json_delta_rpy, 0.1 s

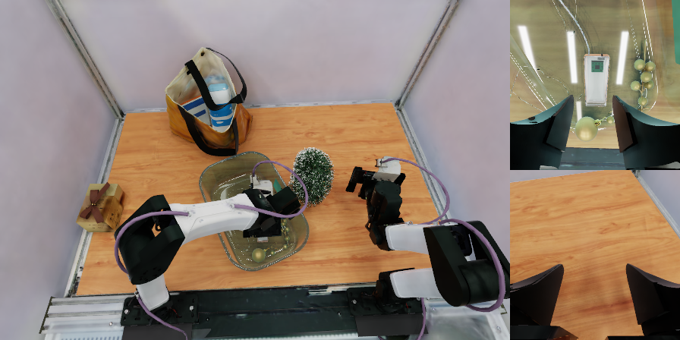R 346 -324 84, 95 -21 -23, -22 -98 -1, 88. L 202 23 43, 42 3 -91, 3 -100 -2, 54. Camera -129 38 872, 55 0 -83, -4 -100 -2

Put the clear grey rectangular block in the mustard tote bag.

{"left": {"position": {"x": 0.9, "y": -1.0, "z": -3.1}, "rotation": {"roll": -0.2, "pitch": -0.1, "yaw": 0.0}}}
